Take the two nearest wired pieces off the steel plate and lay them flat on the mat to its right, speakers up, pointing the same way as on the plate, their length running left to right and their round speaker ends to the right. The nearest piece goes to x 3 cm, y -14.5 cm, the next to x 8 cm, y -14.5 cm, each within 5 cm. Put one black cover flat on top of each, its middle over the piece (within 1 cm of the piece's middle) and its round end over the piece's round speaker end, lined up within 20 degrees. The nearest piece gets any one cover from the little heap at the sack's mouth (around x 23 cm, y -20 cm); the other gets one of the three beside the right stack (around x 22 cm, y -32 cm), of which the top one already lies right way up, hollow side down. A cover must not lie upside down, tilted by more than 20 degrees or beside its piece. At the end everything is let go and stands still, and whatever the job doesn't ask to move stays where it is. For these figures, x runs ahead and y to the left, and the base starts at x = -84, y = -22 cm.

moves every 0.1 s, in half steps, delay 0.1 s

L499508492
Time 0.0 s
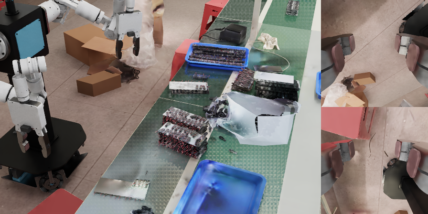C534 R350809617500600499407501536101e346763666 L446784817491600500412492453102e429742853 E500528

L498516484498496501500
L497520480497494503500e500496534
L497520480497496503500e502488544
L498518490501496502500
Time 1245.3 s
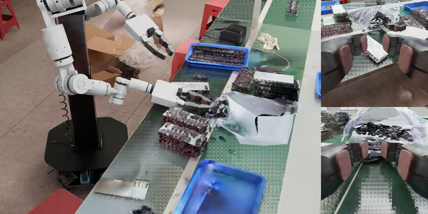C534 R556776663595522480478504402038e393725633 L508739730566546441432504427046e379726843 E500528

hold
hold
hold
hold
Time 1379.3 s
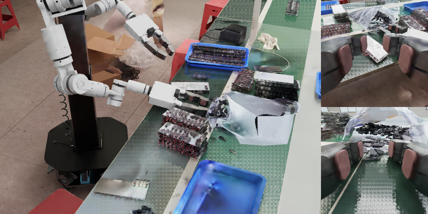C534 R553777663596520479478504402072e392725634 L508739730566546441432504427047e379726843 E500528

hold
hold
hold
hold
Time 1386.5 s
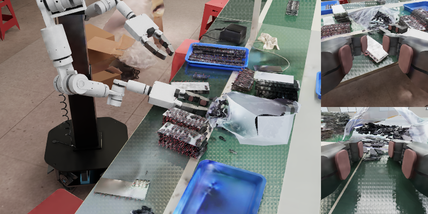C534 R553777663596520479478504402072e392725634 L508739730566546441432504427047e379726843 E500528

hold
hold
hold
hold
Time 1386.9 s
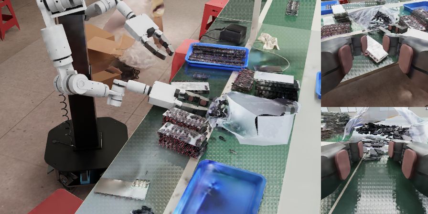C534 R553777663596520479478504402072e392725634 L508739730566546441432504427047e379726843 E500528

hold
hold
hold
hold
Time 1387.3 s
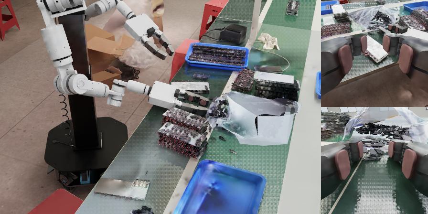C534 R553777663596520479478504402072e392725634 L508739730566546441432504427048e379726843 E500528

hold
hold
hold
hold
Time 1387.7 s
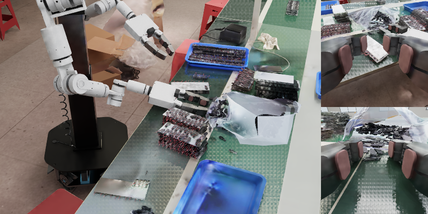C534 R553777663596520479478504402072e392725634 L508739730566546441432504427048e379726843 E500528

hold
hold
hold
hold
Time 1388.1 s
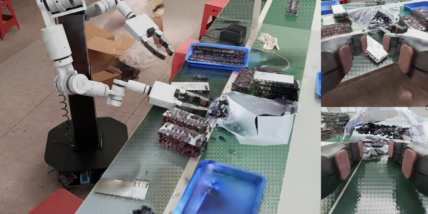C534 R553777663596520479478504402072e392725634 L508739730566546441432504427048e379726843 E500528

hold
hold
hold
hold
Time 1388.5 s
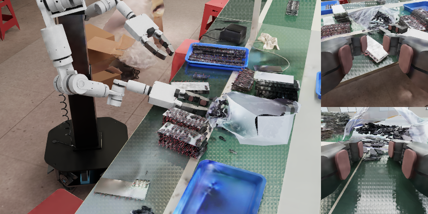C534 R553777663596520479478504402072e392725634 L508739730566546441432504427047e379726843 E500528

hold
hold
hold
hold
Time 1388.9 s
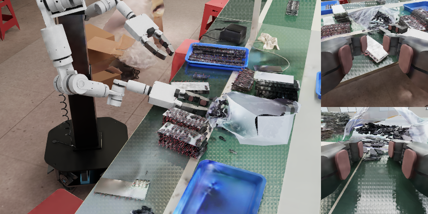C534 R553777663596520479478504402072e392725634 L508739730566546441432504427047e379726843 E500528

hold
hold
hold
hold
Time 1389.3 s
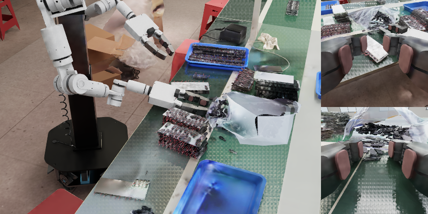C534 R553777663596520479478504402072e392725634 L508739730566546441432504427047e379726843 E500528

hold
hold
hold
hold
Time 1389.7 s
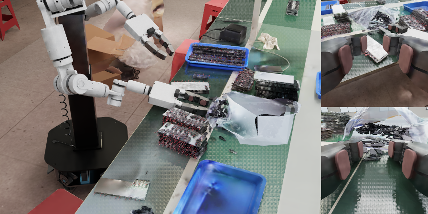C534 R553777663596520479478504402072e392725634 L508739730566546441432504427048e379726843 E500528

hold
hold
hold
hold
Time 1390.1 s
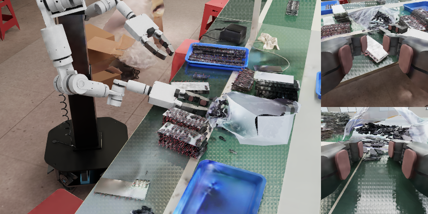C534 R553777663596520479478504402072e392725634 L508739730566546441432504427046e379726843 E500528

hold
hold
hold
hold
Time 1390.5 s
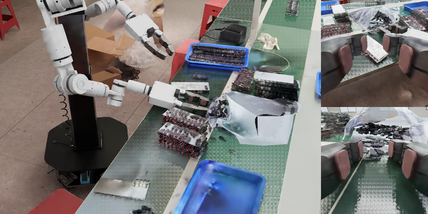C534 R553777663596520479478504402072e392725634 L508739730566546441432504427046e379726843 E500528

hold
hold
hold
hold
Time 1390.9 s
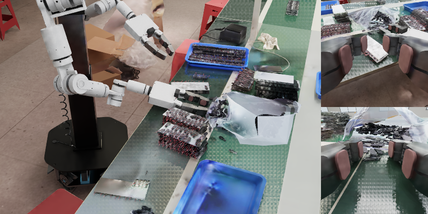C534 R553777663596520479478504402072e392725634 L508739730566546441432504427046e379726843 E500528

hold
hold
hold
hold
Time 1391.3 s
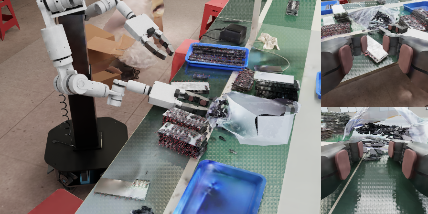C534 R553777663596520479478504402072e392725634 L508739730566546441432504427047e379726843 E500528

hold
hold
hold
hold
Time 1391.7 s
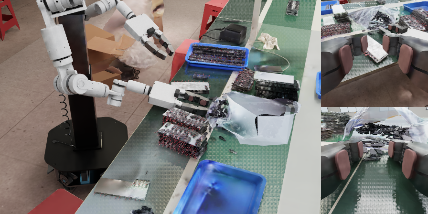C534 R553777663596520479478504402072e392725634 L508739730566546441432504427045e379726843 E500528

hold
hold
hold
hold
